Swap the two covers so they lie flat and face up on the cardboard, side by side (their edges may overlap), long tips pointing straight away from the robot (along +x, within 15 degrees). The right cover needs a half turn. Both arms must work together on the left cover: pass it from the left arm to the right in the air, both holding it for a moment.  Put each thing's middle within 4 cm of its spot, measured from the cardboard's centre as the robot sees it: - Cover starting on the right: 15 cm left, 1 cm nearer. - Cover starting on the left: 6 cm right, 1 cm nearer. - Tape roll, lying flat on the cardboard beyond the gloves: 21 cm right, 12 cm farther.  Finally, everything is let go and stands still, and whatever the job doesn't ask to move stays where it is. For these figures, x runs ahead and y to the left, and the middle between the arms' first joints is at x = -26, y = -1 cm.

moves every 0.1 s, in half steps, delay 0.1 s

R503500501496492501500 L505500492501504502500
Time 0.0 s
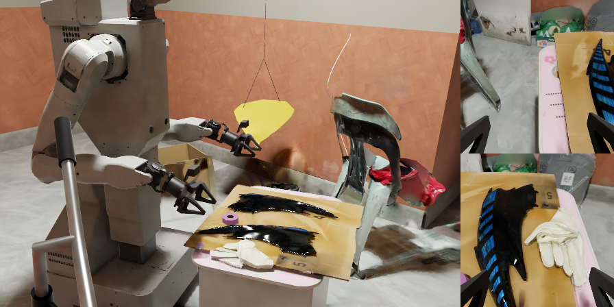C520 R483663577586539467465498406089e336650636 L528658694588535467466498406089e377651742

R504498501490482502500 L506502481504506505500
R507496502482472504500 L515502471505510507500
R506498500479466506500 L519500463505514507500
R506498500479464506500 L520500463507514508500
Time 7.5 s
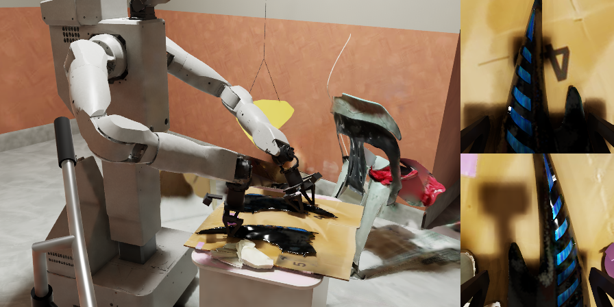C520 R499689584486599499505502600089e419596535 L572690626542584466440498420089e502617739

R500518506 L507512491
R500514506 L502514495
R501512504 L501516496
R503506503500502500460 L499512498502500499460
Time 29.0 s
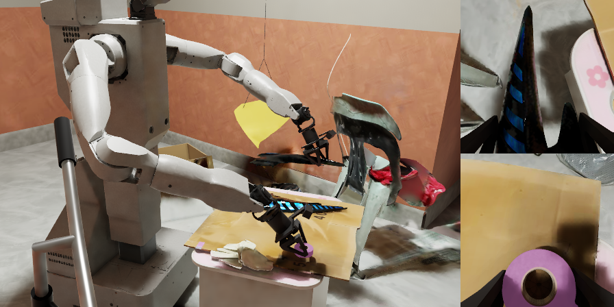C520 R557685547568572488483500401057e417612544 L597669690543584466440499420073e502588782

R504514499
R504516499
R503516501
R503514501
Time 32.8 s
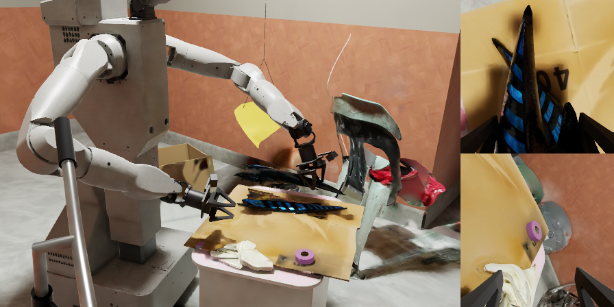C520 R499663576597518482508411455064e371600529 L578667623530591471443493418073e516594734

R438494546465484491500 L476508428
R443502559468484493500 L475508426
R458500560469484492500 L476510428
R481492564468484488500 L474510429
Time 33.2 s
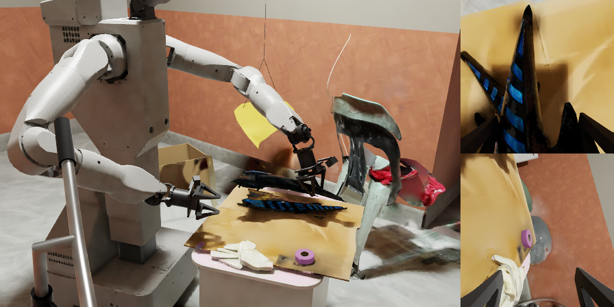C520 R489663585599510489507403476064e367601530 L576668612530591471443493418073e515595724

R496490572468484488500e501536519 L474510429
R508492569473486491500e504544522 L475508432
R503502561478490493500 L479508442
R496514553487492498500 L483506453
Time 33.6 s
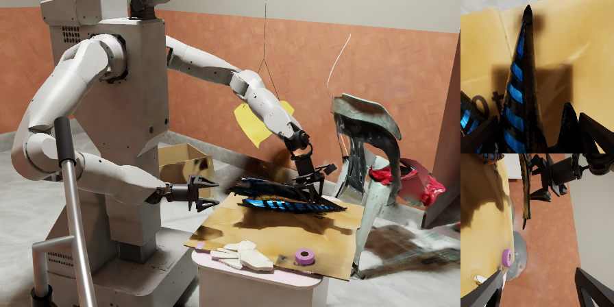C520 R489659599600500499499400497064e368605532 L572670599530591471443493418073e514597714

R501508527493496498500 L490504474e498494471
R507498519 L492504479e500492477
R508494516e493522515 L493504481
R505498519e489524517 L498496477
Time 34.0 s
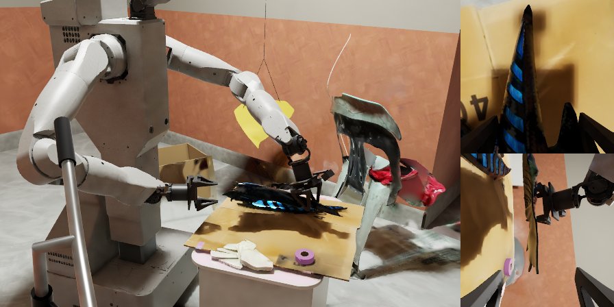C520 R490661603600499500499400500064e369609535 L570672596530591472443493418073e513597708

R500504523 L496494476
R492514524 L492496477
R500502517 L492498479
R503498514 L496498482
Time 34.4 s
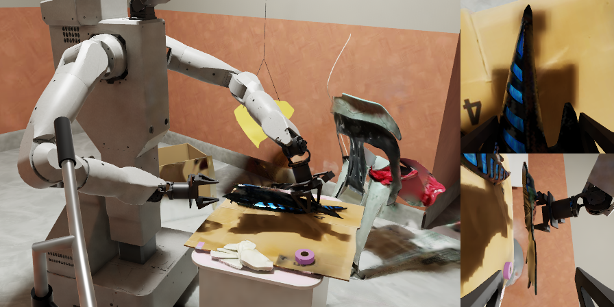C520 R489662607600500500500400499064e369613537 L569672592530591472443493418073e513597705

R504498516e492518514 L496498482
R503498509e490514512 L495498487
R498502505 L495498491
R493510505 L499498496
